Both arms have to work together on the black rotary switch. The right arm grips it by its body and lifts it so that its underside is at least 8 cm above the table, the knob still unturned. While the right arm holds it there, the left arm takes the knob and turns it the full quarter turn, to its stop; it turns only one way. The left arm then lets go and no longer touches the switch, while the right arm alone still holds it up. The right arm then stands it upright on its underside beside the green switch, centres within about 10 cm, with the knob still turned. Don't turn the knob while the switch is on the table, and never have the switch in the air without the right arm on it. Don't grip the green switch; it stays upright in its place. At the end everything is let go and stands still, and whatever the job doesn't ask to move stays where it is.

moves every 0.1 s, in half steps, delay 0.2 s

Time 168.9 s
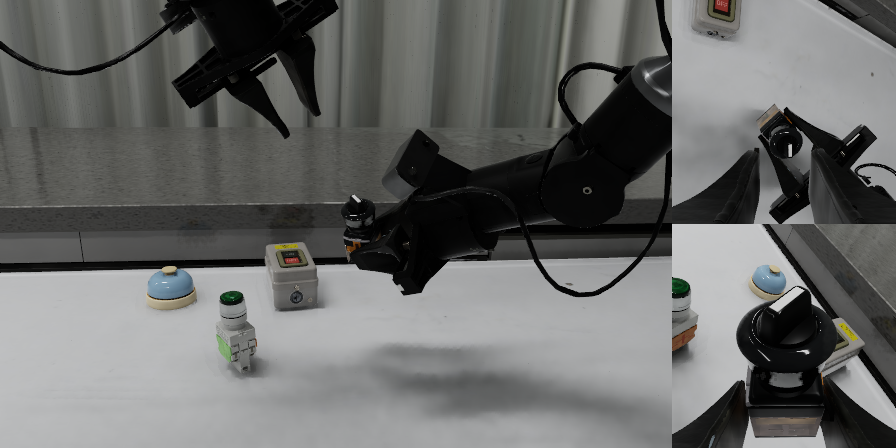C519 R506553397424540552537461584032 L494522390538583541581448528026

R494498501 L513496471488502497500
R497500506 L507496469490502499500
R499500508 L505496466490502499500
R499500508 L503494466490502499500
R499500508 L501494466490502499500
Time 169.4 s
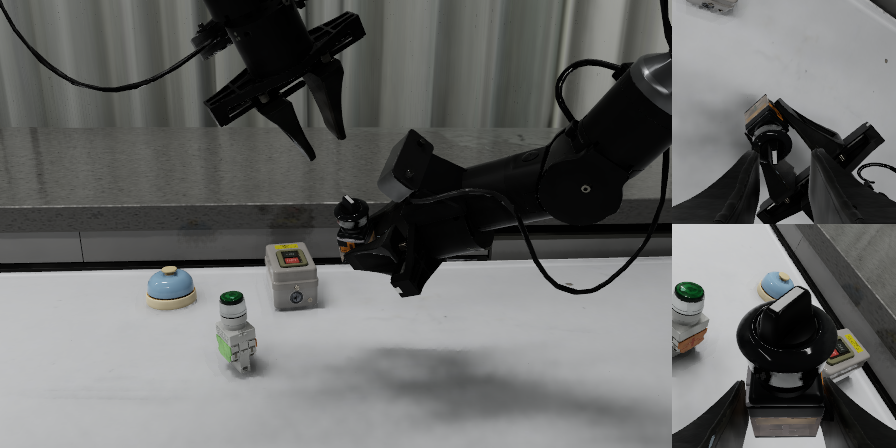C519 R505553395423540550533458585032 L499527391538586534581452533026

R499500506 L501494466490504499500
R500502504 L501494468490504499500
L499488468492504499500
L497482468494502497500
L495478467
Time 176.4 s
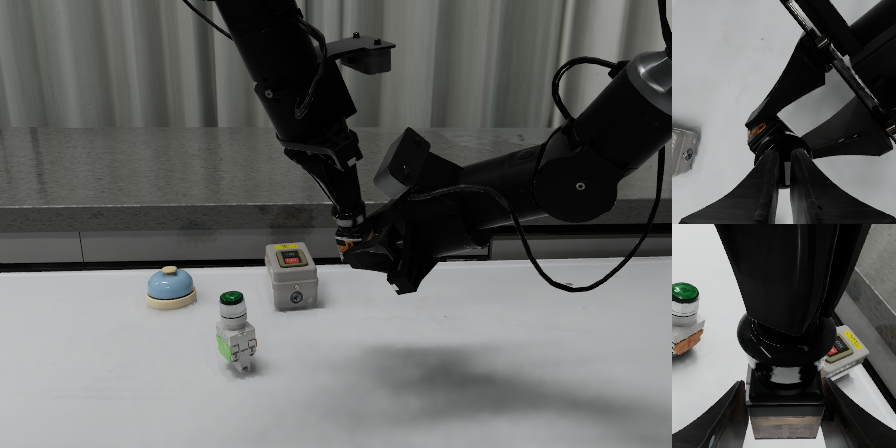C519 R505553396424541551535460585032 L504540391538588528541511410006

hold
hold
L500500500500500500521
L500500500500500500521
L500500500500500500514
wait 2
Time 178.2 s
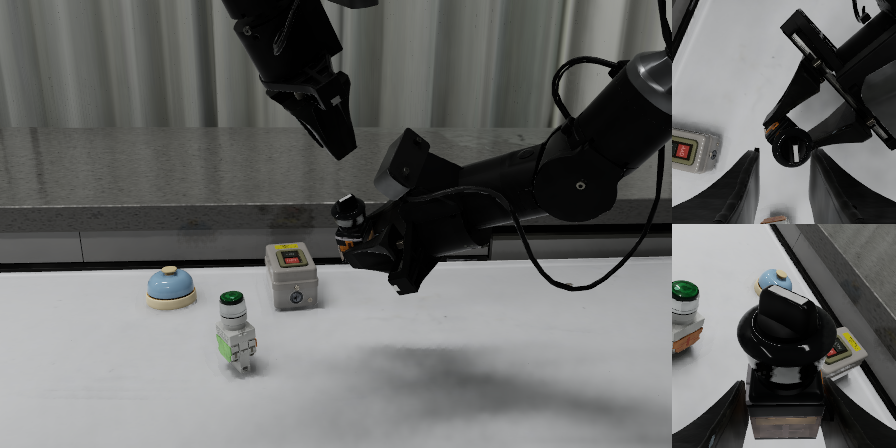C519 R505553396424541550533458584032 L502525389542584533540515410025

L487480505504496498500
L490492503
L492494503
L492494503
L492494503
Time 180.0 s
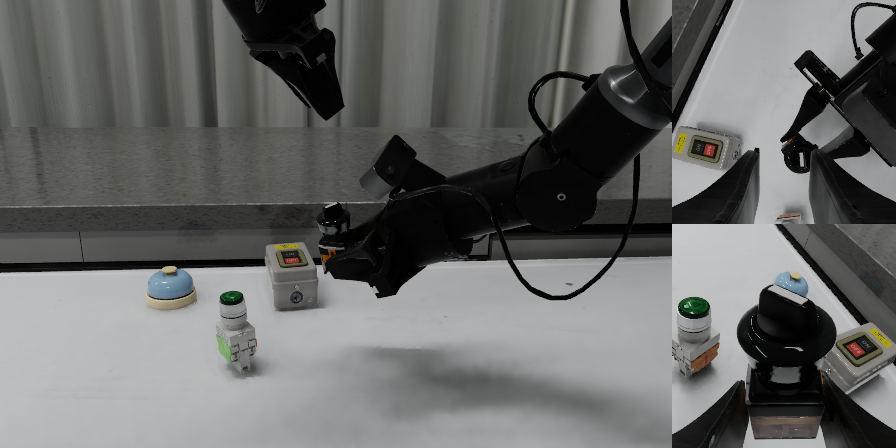C519 R500557396421542544537476590032 L499518390543582538543519412026

R475550492479496508490
R481550492485498507490
R484552495487498505490
R488546497489500505490
R490534499494500503490
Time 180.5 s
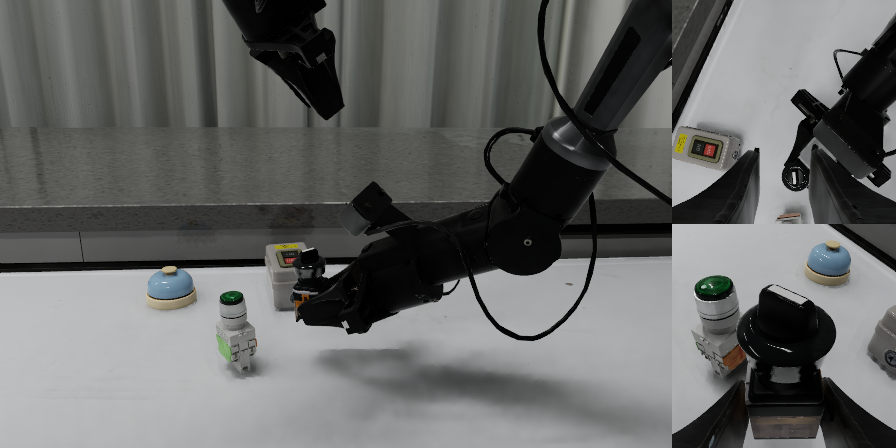C519 R494570394417545534537497593032 L499518390543582538543519412026

R490522499496500504490
R492516499
R496514500
R498514500
R498514502
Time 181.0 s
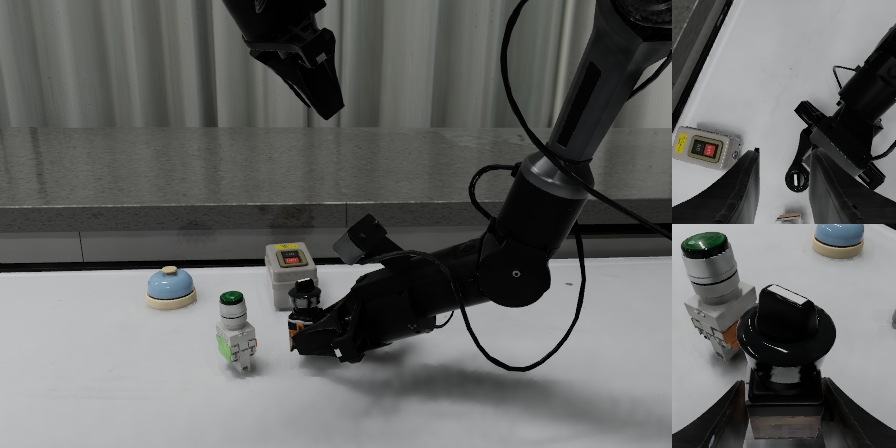C519 R492577393417545532538503593031 L499518390543582538543519412026

R500516500
R500514500
R498508500
hold
hold
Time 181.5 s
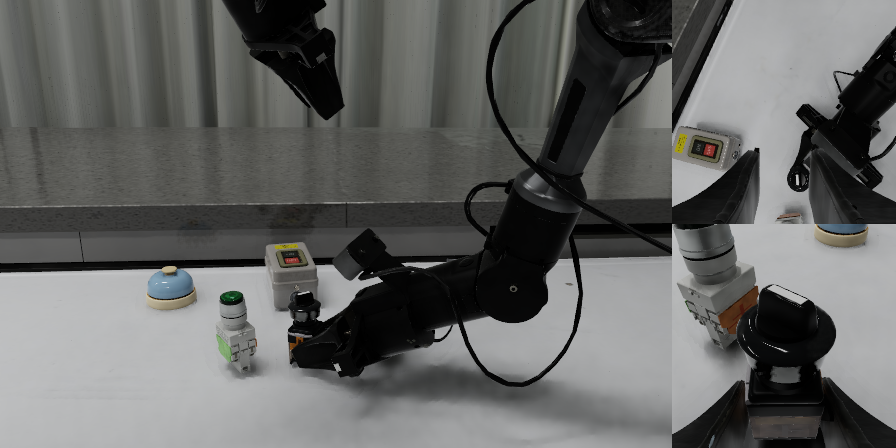C519 R492580393417545532538503593031 L499518390543582538543519412026

hold
hold
R500502498502498498522
R500502498502500498522
R500500498500500500517
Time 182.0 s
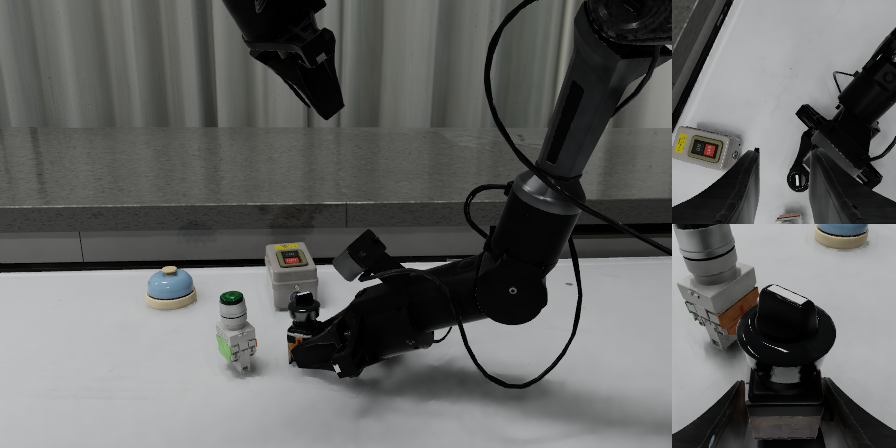C519 R492580393416544532537503593033 L499518390543582538543519412026

hold
hold
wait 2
R509486495498500498500
R517472490496498496500
R538442477495496491500
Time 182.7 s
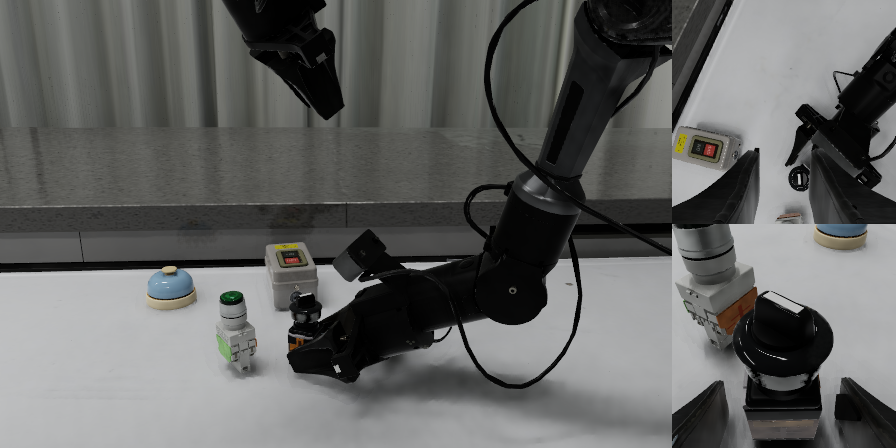C519 R492580393417544533538502593052 L499518390543582538543519412026

R559420469491496485500
R567426476494500481500
R564442484494504479500
R547476492496506484500
R530500501495508487500
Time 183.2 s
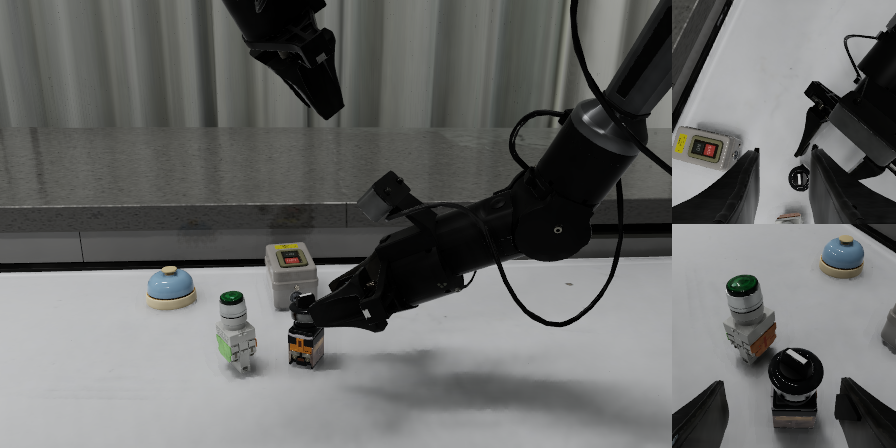C519 R498564389417547529534502594052 L499518390543582538543519412026

R520516504497508492500
R517518508497508492500
R515516507497506494500
R513514507497506494500
R512512505496506496500
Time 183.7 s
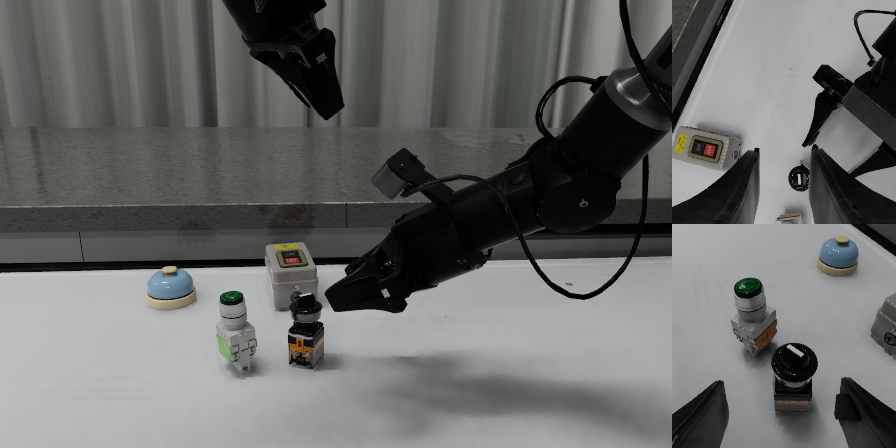C519 R502561387419551529535502594052 L499518390543582538543519412026

R508510503
R504506502
hold
hold
hold
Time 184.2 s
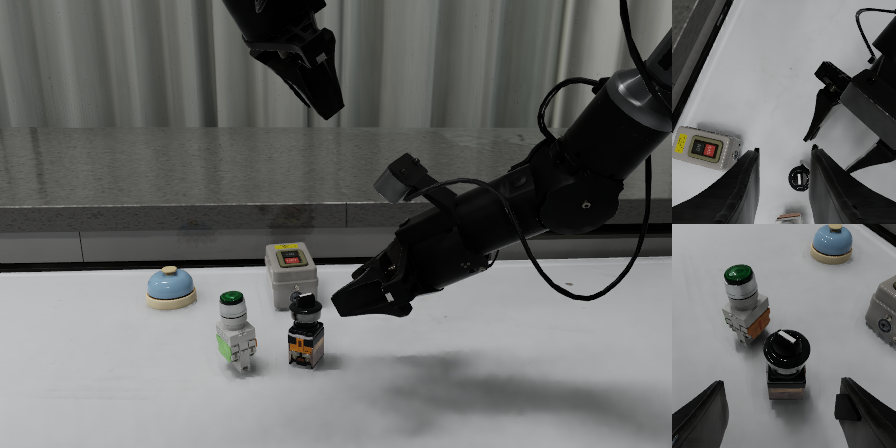C519 R503562388421553530537502593052 L499518390543582538543519412026

hold
hold
hold
hold
hold
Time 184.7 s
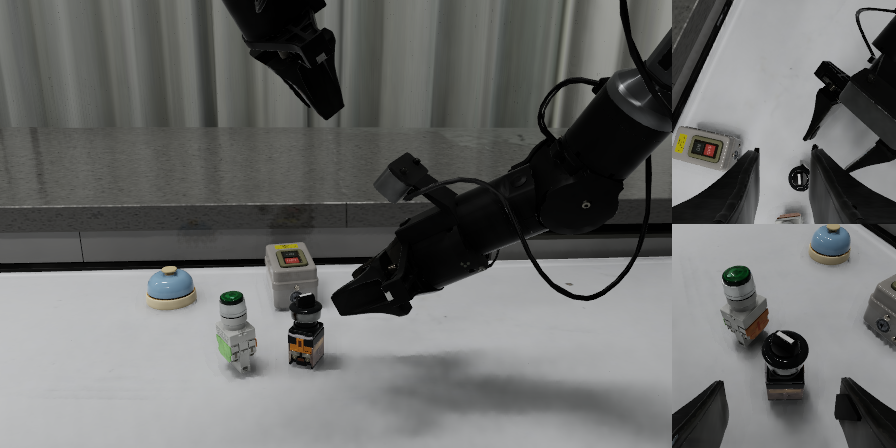C519 R503562388421553531537502593052 L499518390543582538543519412026

hold
hold
hold
hold
hold
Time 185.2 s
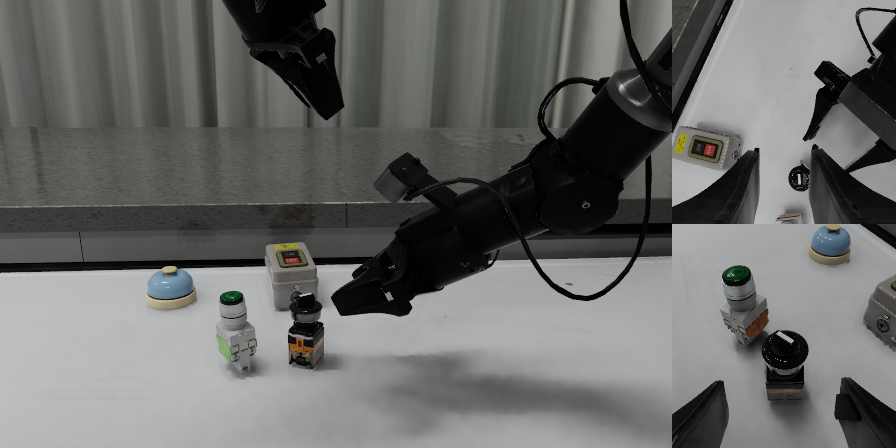C519 R503562388421553531537502593052 L499518390543582538543519412026

hold
hold
hold
hold
hold
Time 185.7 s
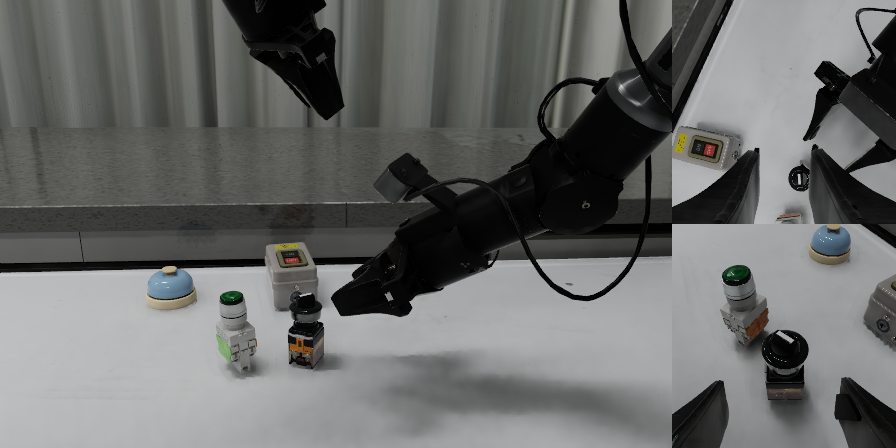C519 R503562388421553531537502593052 L499518390543582538543519412026

done
